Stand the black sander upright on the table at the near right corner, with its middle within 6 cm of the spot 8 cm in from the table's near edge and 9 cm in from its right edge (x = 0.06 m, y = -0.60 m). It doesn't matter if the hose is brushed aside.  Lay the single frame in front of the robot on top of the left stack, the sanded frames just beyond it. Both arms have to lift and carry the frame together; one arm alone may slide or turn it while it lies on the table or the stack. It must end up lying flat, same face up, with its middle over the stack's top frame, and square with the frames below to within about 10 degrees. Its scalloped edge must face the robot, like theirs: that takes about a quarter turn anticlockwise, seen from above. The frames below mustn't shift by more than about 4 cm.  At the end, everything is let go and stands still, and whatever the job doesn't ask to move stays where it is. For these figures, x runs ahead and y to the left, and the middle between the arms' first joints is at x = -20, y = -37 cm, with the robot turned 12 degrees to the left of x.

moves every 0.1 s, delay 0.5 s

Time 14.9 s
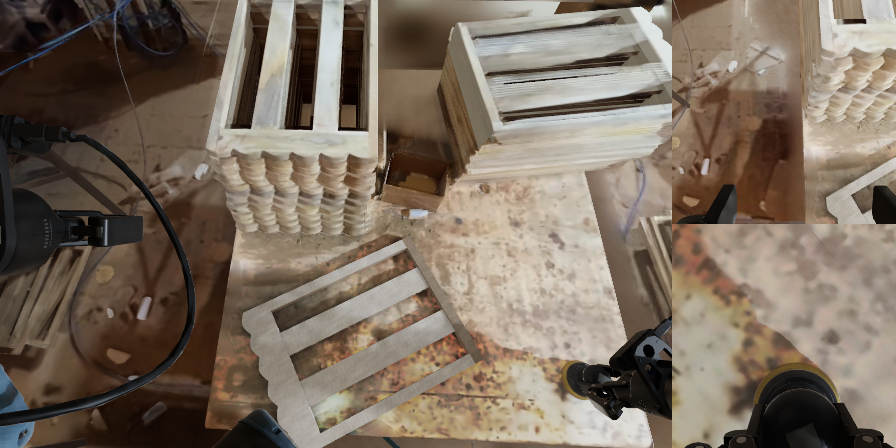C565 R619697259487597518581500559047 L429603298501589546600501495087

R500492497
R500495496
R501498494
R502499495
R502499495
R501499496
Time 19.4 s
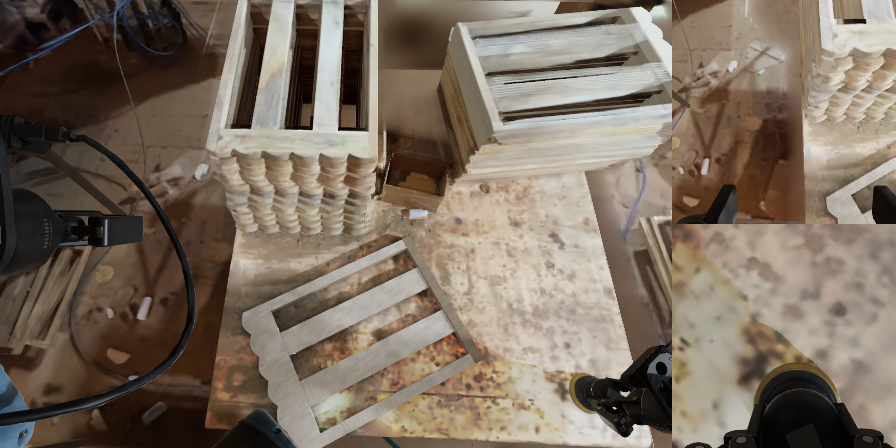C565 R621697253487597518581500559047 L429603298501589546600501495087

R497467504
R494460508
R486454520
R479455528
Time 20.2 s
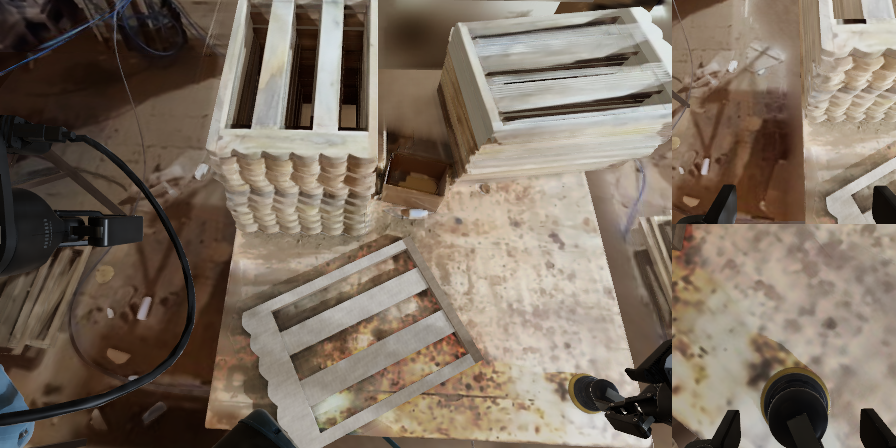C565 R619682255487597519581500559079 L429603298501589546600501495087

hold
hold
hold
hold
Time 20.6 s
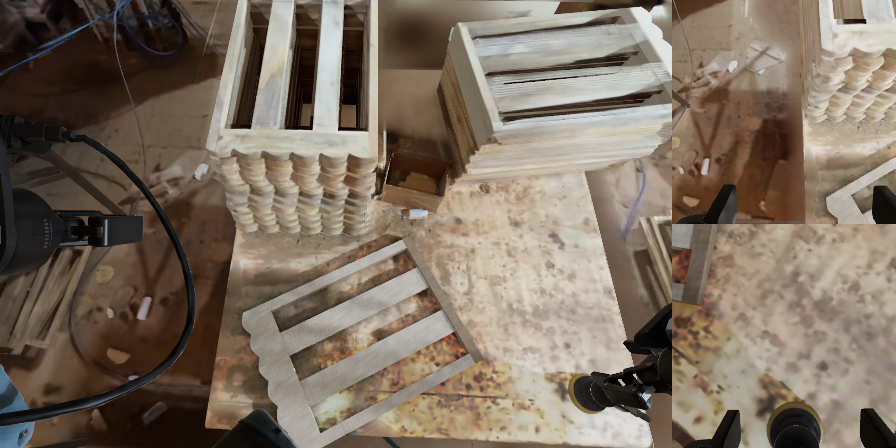C565 R611669266487597519581500558079 L429603298501589546600501495087

L501505504499502500500
L504520514497507501500
L512542529493515502500
L525566541489523503500
L541587547486529504500
L560606544485534506500
L577618534485537508500
L589624517486539509500
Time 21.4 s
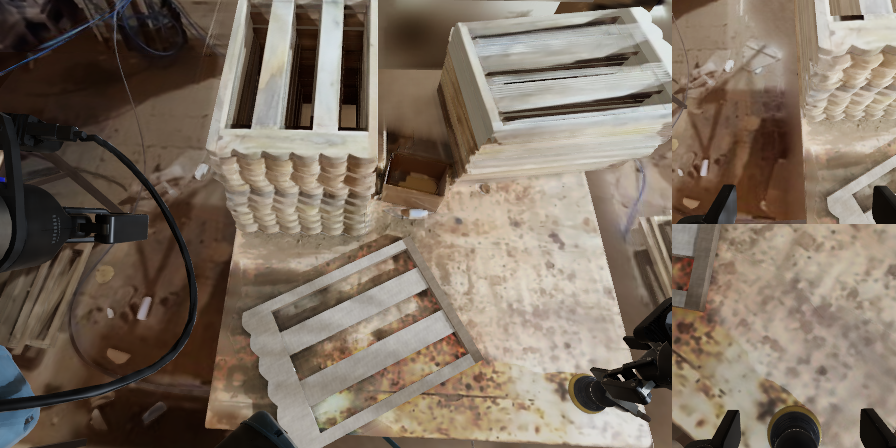C565 R612670265487597518581499559079 L431610303504590543599502487087

L591622498487537510500
L586613480488535510500
L573597470490530510500
L555574469492524508500
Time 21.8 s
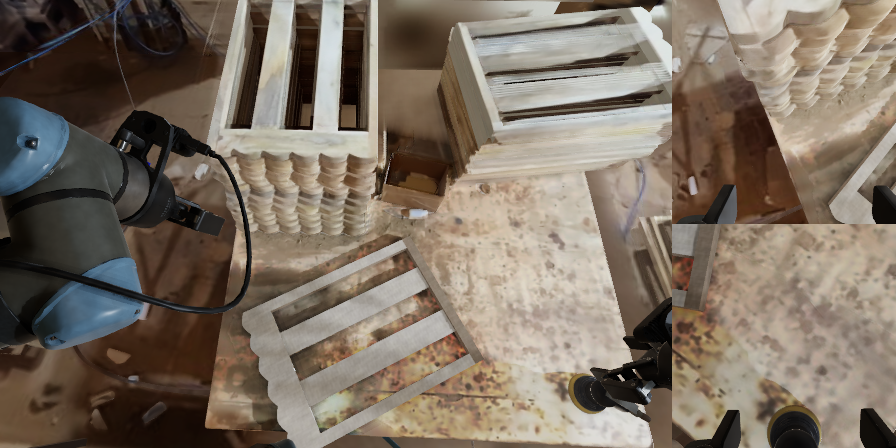C565 R612670265487597518581499559079 L450645319511597523585503448087

L533546477496515505500
L514520489498507502500
L503505497
hold
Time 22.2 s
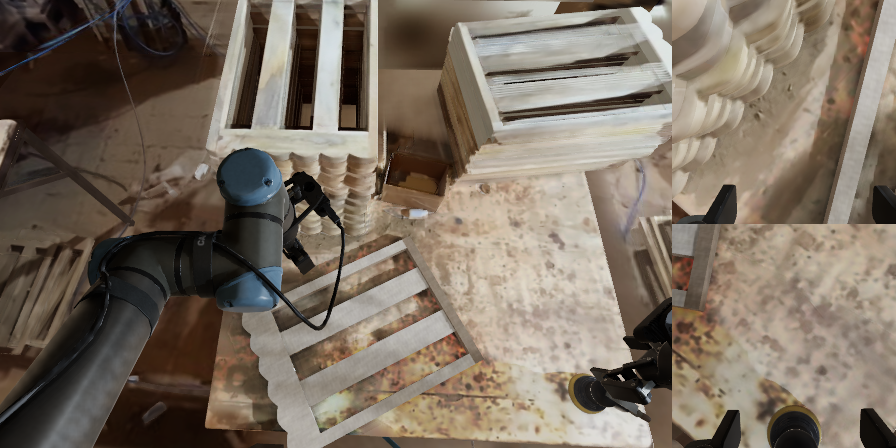C565 R612670265487597518581499559079 L482687314504600504554501416087

hold
hold
L501503500500500500464
L501506499500500500464
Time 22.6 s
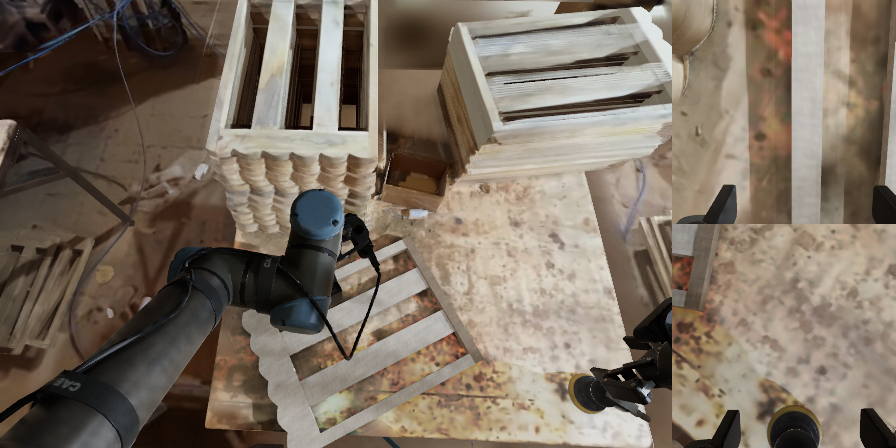C565 R612670265487597518581499559079 L490698309500600500542500409087

L501507499500500500465
L501507498500500500481
L501506498
L501506498
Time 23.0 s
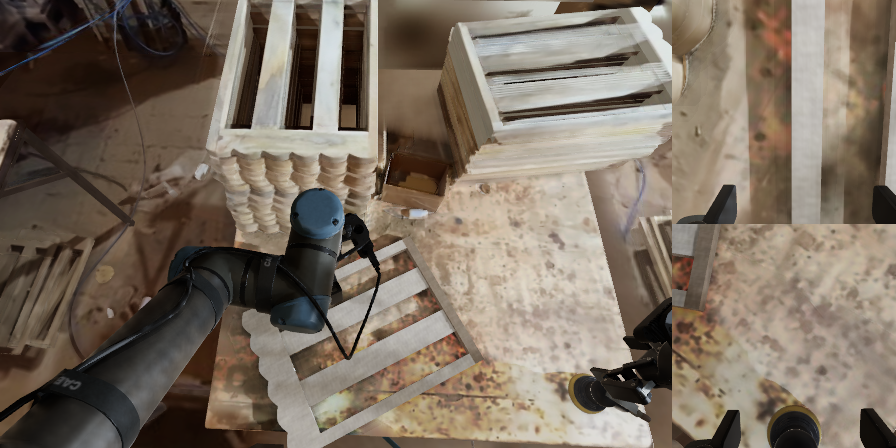C565 R612670265487597518581499559079 L490699309500600500542500409087

L501504499
L501504499
L501504499
L500504499
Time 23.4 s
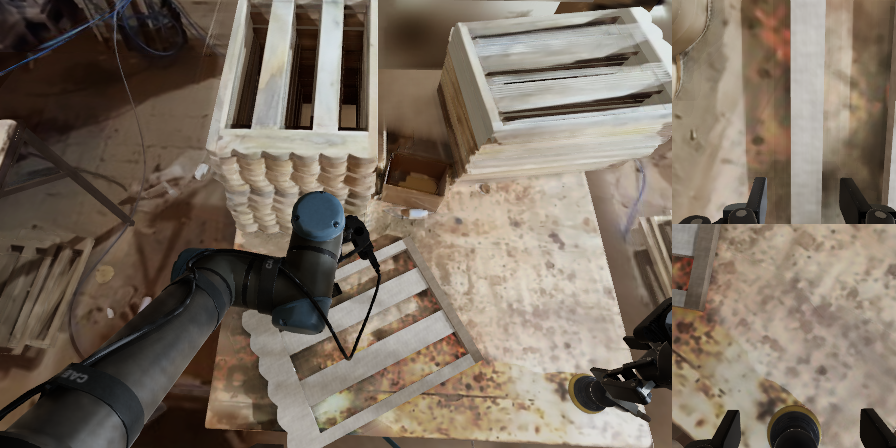C565 R612670265487597518581499559079 L490701308500600500542500409051

L500504499
L500504499
L500504500
L500503500
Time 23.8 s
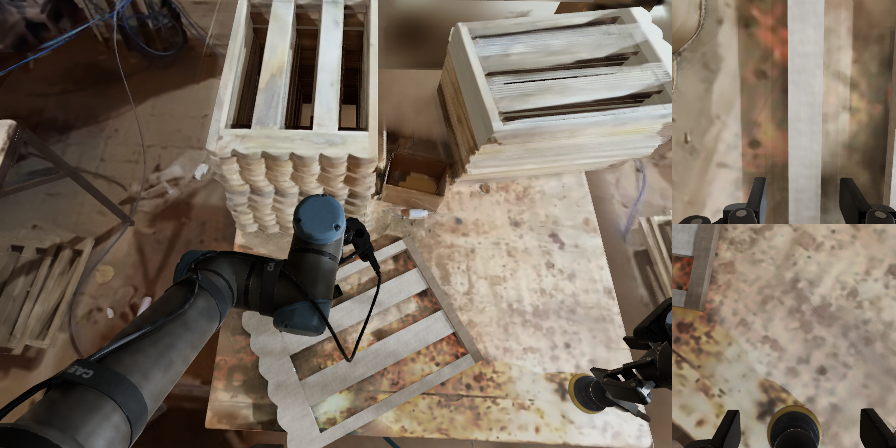C565 R612670265487597518581499559079 L491702308500600500542500409051

L500503500
L500503499
L500503499
L500503499
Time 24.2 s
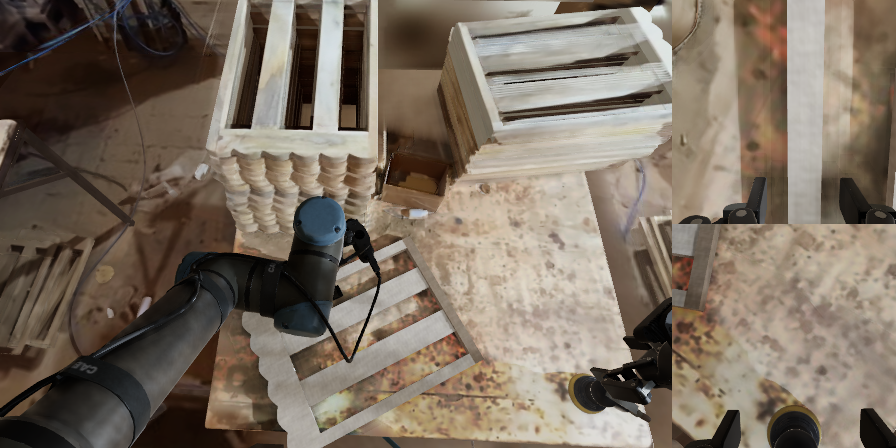C565 R612670265487597518581499559079 L491703308500600500542500409051

L500503500
L500504499
L500503499
L500502499
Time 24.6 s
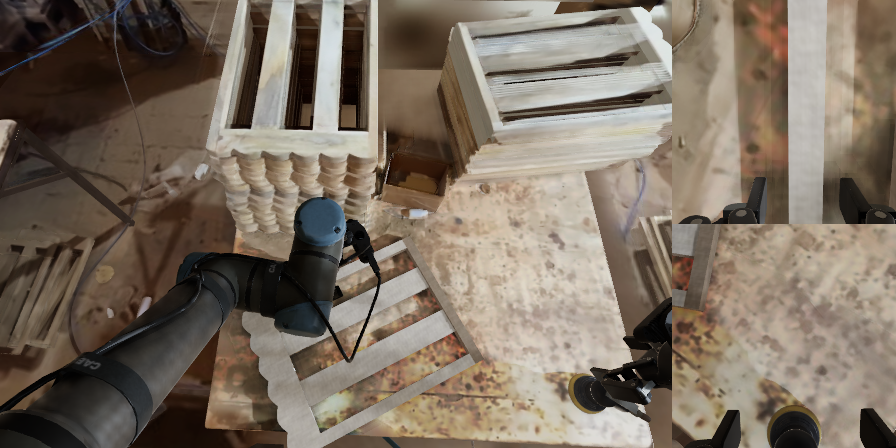C565 R612670265487597518581499559079 L491704308500600500542500409051

hold
hold
hold
L500500500500501500460
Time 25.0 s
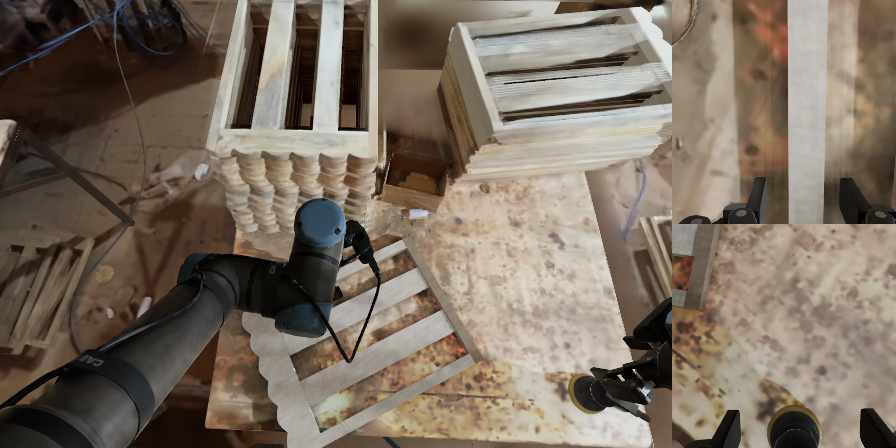C565 R612670265487597518581499559079 L491705308500600500542500409051

L500500500500501500460
L500500500500501500460
L500500500500500500465
L500500500500500500477
L500500500500500500476
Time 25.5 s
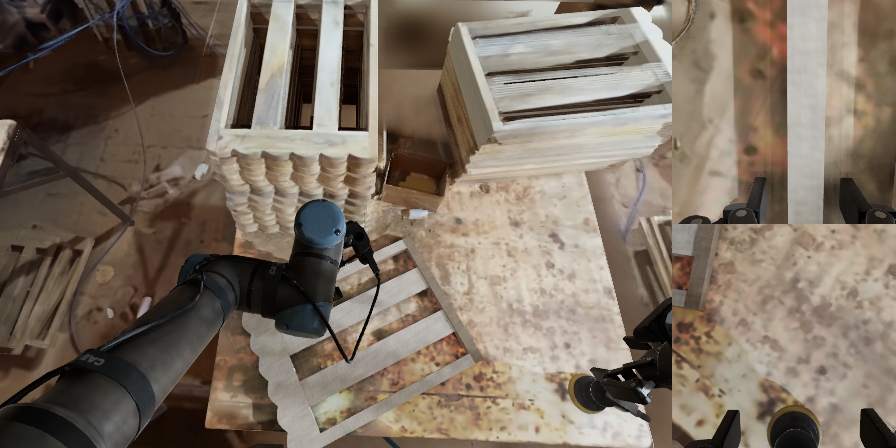C565 R612670265487597518581499559079 L491706308500600500542500409051

L500500500500500500476
hold
hold
hold
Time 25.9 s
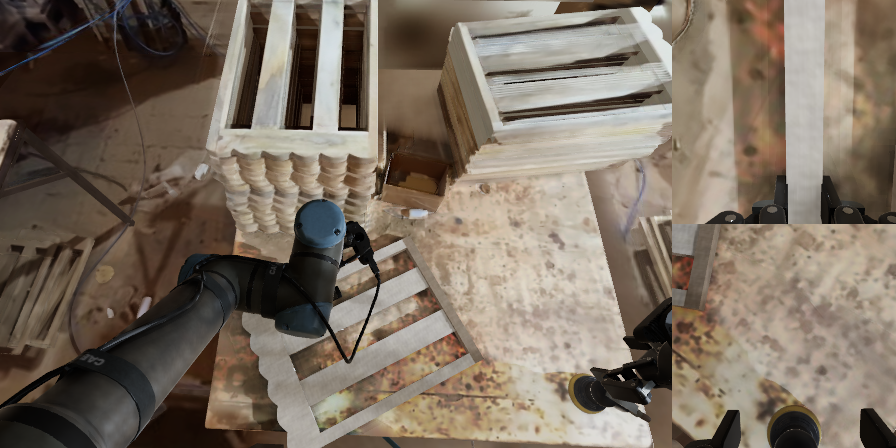C565 R612670265487597518581499559079 L491706308500600500542500409023

hold
L505500500500497500490
L509500500500495500490
L511500501500495500490
L510500501500496500490
L509500501500496500490
L509500500500495500490
L508500501500495500490
L508500501500496500490
